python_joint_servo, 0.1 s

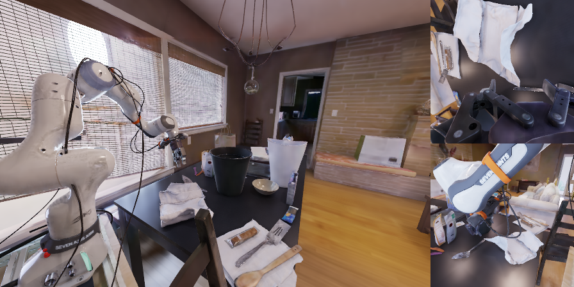R joints 79 28 -55 -115 -4 116 35, 504 169 190, -5 -49 -87, 11 86 -50, 89. Camera 25 -601 544, 69 69 -23, 71 -71 1
arm.servo_j([1.382, 0.484, -0.955, -2.001, -0.070, 2.022, 0.609])
arm.gripper.move(0.089)

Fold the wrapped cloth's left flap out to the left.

arm.servo_j([1.397, 0.467, -0.970, -2.016, -0.087, 2.031, 0.627])
